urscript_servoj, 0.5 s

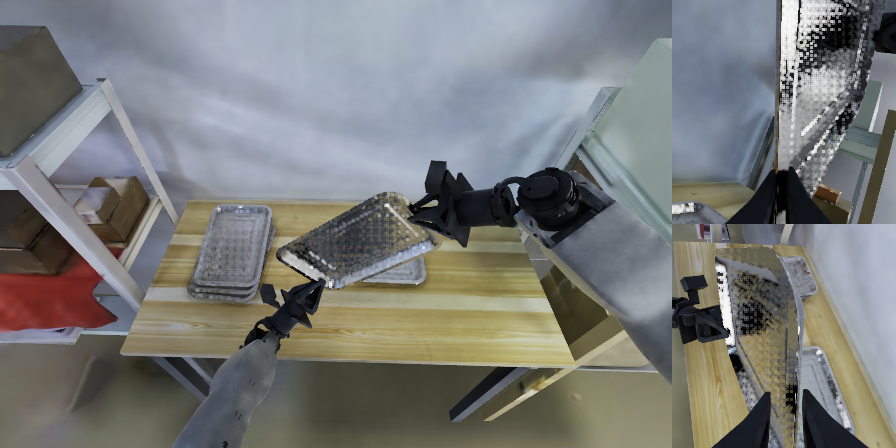R joints -25 -45 30 117 -14 -42 44, 564 -84 444, 43 68 -59, 90 -34 27, 20. L joints 7 14 -19 -61 61 -26 72, 570 95 203, 48 -68 55, -88 -37 31, 6. Torso joints -182. Base. Camera 157 61 880, 66 0 -75, 0 -100 0
servoj([-0.4450, -0.7812, 0.5174, 2.0357, -0.2439, -0.7406, 0.7650]) # right
rq_move(199) # right
servoj([0.1177, 0.2494, -0.3330, -1.0591, 1.0659, -0.4552, 1.2517]) # left
rq_move(237) # left
set_torso([-0.182])
set_base([0.000, 0.000, 0.0000])

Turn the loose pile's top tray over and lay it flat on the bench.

servoj([-0.4523, -0.7749, 0.5268, 2.0236, -0.2376, -0.7374, 0.7628]) # right
rq_move(255) # right
rq_move(255) # left
set_base([0.000, 0.000, -0.0003])
